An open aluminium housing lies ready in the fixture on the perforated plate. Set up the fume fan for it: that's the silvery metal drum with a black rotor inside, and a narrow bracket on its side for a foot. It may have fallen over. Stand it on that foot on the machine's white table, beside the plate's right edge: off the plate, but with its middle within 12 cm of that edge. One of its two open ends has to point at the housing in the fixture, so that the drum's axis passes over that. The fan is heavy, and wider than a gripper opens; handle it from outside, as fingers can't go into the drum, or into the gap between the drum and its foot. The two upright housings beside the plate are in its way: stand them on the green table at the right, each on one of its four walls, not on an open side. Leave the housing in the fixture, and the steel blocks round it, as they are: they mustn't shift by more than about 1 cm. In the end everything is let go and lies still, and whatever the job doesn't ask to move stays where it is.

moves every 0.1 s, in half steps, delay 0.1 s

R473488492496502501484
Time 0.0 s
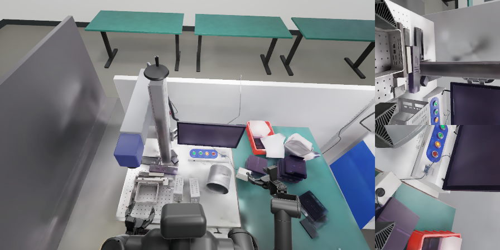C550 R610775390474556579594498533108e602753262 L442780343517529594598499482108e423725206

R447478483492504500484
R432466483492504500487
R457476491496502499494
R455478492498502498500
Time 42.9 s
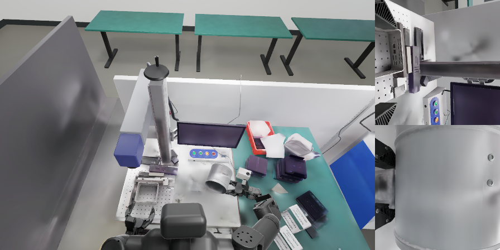C550 R562822385415537538541501591052e601739308 L442780343517529594598499482108e423725206

R496468501502514500490
R488462503504528501490
R481464498503532503490
R471468498505534505490
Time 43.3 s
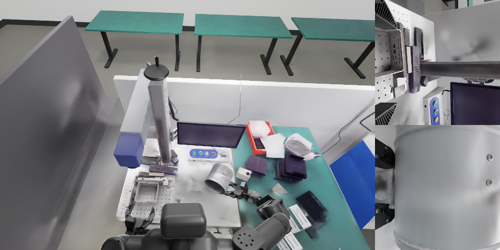C550 R562821383424540552557501582052e608731306 L442780343517529594598499482108e423725206

R461470499508534506490
R456472496506534507490
R452472495505534505490e514490482
R448472496505536505490e509500484
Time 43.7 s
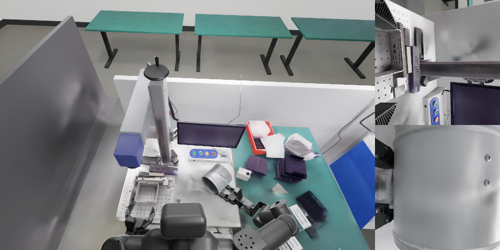C550 R555821381445540573579498561052e612727303 L442780343517529594598499482108e423725206

R443472495506536507490
R439474492506534507490
R430474491506534509490
R424474491504534509490
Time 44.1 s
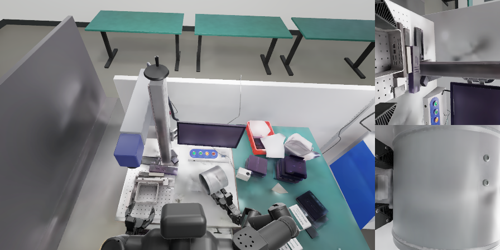C550 R549820378466539586592497538052e610730304 L442780343517529594598499482108e423725206

R419476488504532509490
R417474488506532507490
R417476488506532507490
R415476487506532509490e435568505
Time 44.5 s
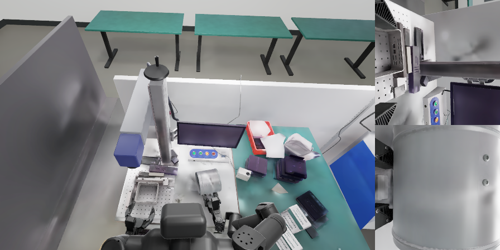C550 R538820375491538592599496512052e600740307 L442780343517529594598499482108e423725206

R412478485506528509490e435570494
R414480481504524509490
R437482492506512507490
R437480492505500505490e470534478
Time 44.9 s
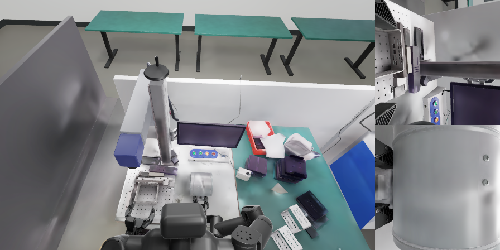C550 R524819370505538592600498495052e589752307 L442780343517529594598499482108e423725206

R435482486505500503490e474538467
R425482478506500507490
R426480480506498507490
R435480486505498505490e468532468
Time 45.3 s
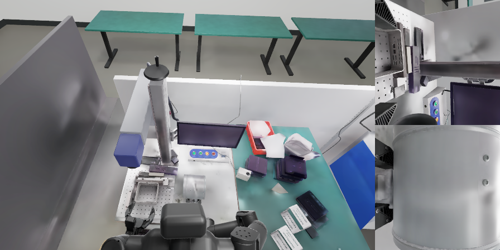C550 R513820364506538592600498494052e582759302 L442780343517529594598499482108e423725206

R444480490505498505490e476532458
R459482491503502505490
R469490497505502505490
R470490503507498505490e482520467
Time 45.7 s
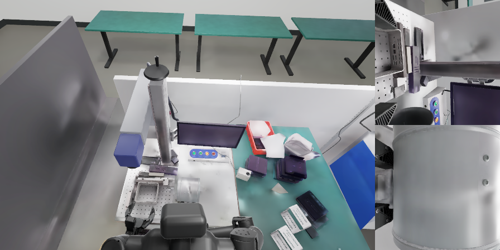C550 R506820361506537592600497494052e578764296 L442780343517529594598499482108e423725206

R476492503505498505490e488520458
R484494502503502505490
R489494507505502505490
R491498506
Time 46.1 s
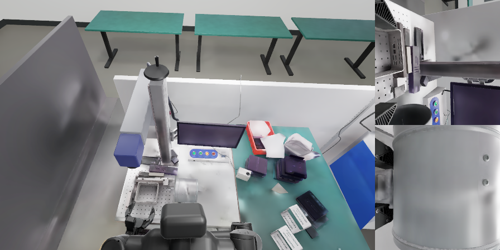C550 R503821361506536593600499494052e575767291 L442780343517529594598499482108e423725206

R493502504e496512464
R493502504e496514458
R498506498
R498504498
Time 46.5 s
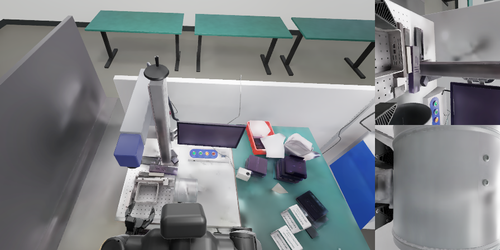C550 R503822362505535594600500494052e574768287 L442780343517529594598499482108e423725206

R498502498
R498502498
R496502499
R496502499
R498502498
R498502498
R498502498
R496502499500498500525
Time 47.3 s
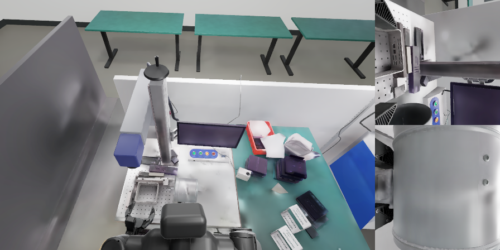C550 R503822362505534594600500494052e574768286 L442780343517529594598499482108e423725206

R496502499500498500525
R498502498500498500522
R498500498500500500510
hold
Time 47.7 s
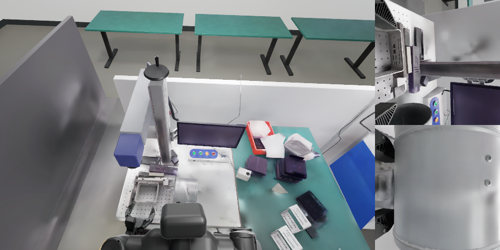C550 R503822362505535594600500495075e574768286 L442780343517529594598499482108e423725206

hold
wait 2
R497498470
R496496439
R495502452e505508450
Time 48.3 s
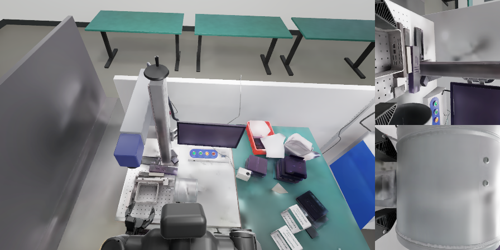C550 R502821356506534594600500494075e574769283 L442780343517529594598499482108e423725206

R497494453498496500500e513504440
R508486445
R505486439498498500500
R500492465e510498455
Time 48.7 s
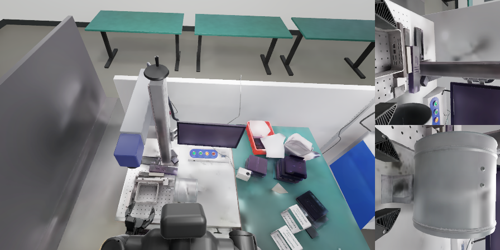C550 R502819346503534594600500496075e577769274 L442780343517529594598499482108e423725206

R502476454498494500500e521494440
R509456432498496500500
R505470452
R500492484e506496482
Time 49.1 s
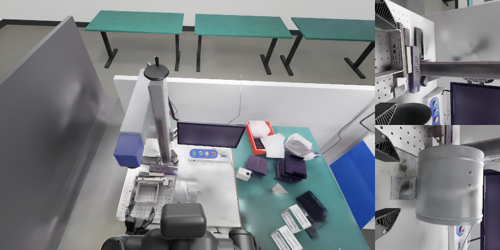C550 R502813337500535594600500500075e580768266 L442780343517529594598499482108e423725206

Re502498489
hold
hold
hold
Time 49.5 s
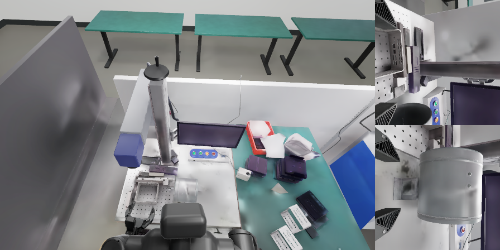C550 R502813336500535594600500500075e581767264 L442780343517529594598499482108e423725206

hold
hold
hold
hold
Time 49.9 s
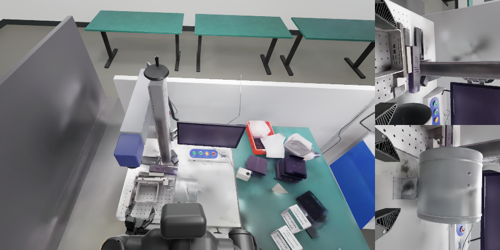C550 R502813337500535594600500500075e581767264 L442780343517529594598499482108e423725206

hold
hold
hold
hold
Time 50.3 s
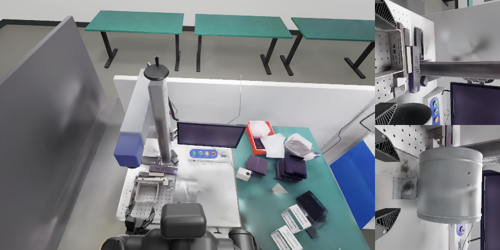C550 R502813337500535594600500500075e581767264 L442780343517529594598499482108e423725206

hold
hold
hold
hold
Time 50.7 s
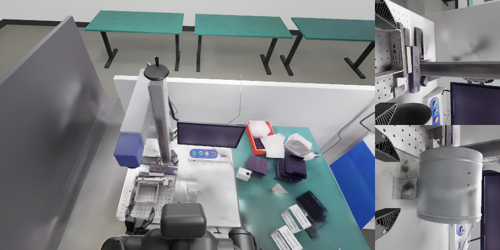C550 R502813337500535594600500500075e581767264 L442780343517529594598499482108e423725206

done
